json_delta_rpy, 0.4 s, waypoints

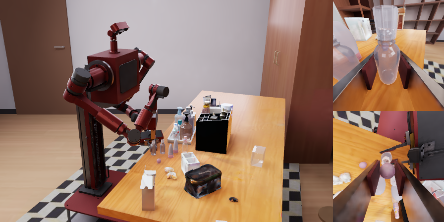R 289 -105 124, 0 -1 -100, -29 96 0, 23. L 290 -108 40, 54 -80 -26, -83 -56 -1, 29. Camera 944 -1679 903, -32 88 -34, 94 34 0

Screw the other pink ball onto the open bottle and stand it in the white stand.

{"right": {"position": {"x": -3.6, "y": -2.8, "z": -23.1}, "rotation": {"roll": -0.2, "pitch": 0.3, "yaw": -0.1}, "grip": 0.00}, "left": {"position": {"x": 0.1, "y": 0.0, "z": -0.1}, "grip": 0.00}}
